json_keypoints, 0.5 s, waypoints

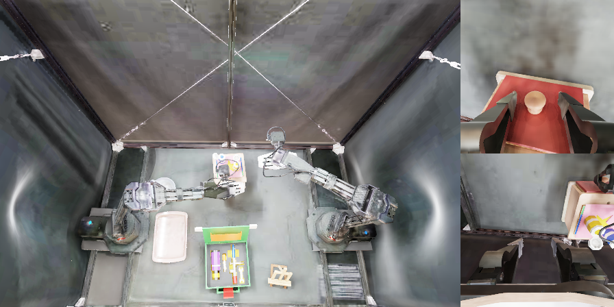R 235 -182 249, 37 4 -93, -10 100 0, 42. L 173 -9 61, 37 -16 -91, -11 97 -22, 45. Camera -204 20 1248, 43 -2 -90, 0 -100 2
{"right": {"points": [190.1, -186.4, 360.6, 237.6, -212.7, 249.2, 231.5, -150.7, 249.4]}, "left": {"points": [128.2, 10.2, 171.0, 169.5, 22.5, 54.3, 176.6, -40.8, 68.4]}}

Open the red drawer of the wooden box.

{"right": {"points": [190.0, -186.4, 360.6, 237.4, -212.4, 249.1, 231.4, -151.0, 249.3]}, "left": {"points": [128.5, 10.4, 170.7, 171.8, 1.1, 58.7, 174.0, -18.3, 63.0]}}
